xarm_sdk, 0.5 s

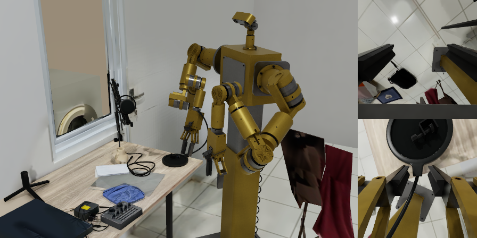R 290 7 23, 33 23 -91, 38 -92 -9, 36. L 353 472 105, 1 -2 -100, -1 -100 2, 91. Camera 947 1674 865, -33 -88 -34, -94 35 0
right.set_servo_cartesian([289.9, 7.2, 22.6, -174.1, -23.2, 19.9])
right.set_gripper_position(340)
left.set_servo_cartesian([353.5, 472.1, 105.3, 178.9, -0.7, -0.4])
left.set_gripper_position(850)

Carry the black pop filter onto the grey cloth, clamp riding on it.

right.set_servo_cartesian([290.4, 8.1, 20.5, -173.8, -23.0, 19.9])
right.set_gripper_position(0)
left.set_servo_cartesian([353.7, 472.1, 105.3, 179.0, -0.7, -0.3])
